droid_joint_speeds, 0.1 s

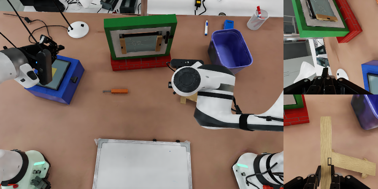R joints 67 -4 -13 -141 -37 133 86, 344 -193 194, 38 -22 -90, -13 -97 19, 24. L joints -34 -30 21 -150 139 184 -35, 438 330 343, 73 -37 -57, -51 26 -82, 0. Camera 0 2 927, 38 0 -93, 1 -100 1

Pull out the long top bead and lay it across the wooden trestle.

[-0.08, 0.06, -0.11, -0.15, 0.29, 0.30, -0.06, 1.00, 0.00, 0.00, 0.00, 0.00, 0.00, 0.00, 0.00, 1.00]
